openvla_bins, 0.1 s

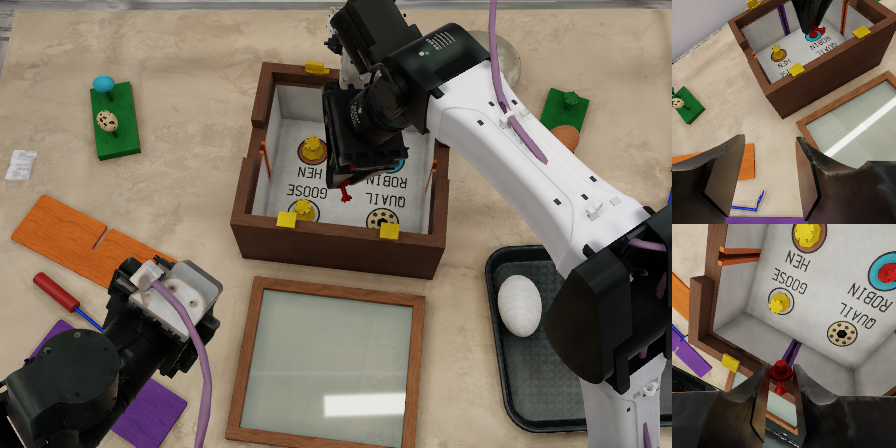R 8 -60 795, -38 18 91, 91 -11 40, 22. L -149 62 675, 43 -63 64, 80 59 5, 48. Camera 855, 0 -40 -92

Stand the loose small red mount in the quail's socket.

123 133 121 116 126 137 33 135 133 124 136 128 133 134
